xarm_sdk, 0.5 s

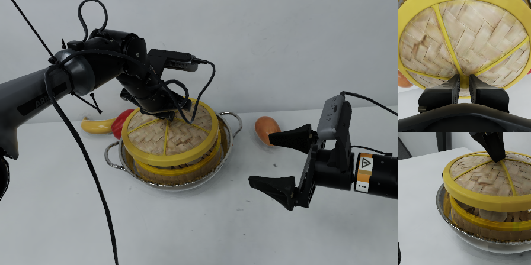R 315 -83 183, 43 87 -25, 89 -45 -1, 98. L 471 107 162, 42 -14 -90, 33 94 1, 13. Camera 9 7 551, 72 5 -70, 1 -100 -7
right.set_servo_cartesian([315.4, -82.8, 183.0, -177.5, -75.6, 60.9])
right.set_gripper_position(836)
left.set_servo_cartesian([470.8, 107.0, 162.4, 179.6, 26.0, 160.5])
left.set_gripper_position(114)

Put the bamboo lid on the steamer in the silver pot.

right.set_servo_cartesian([315.4, -82.8, 183.0, -177.7, -75.7, 61.1])
right.set_gripper_position(838)
left.set_servo_cartesian([471.2, 103.3, 160.6, 179.4, 26.3, 160.0])
left.set_gripper_position(0)
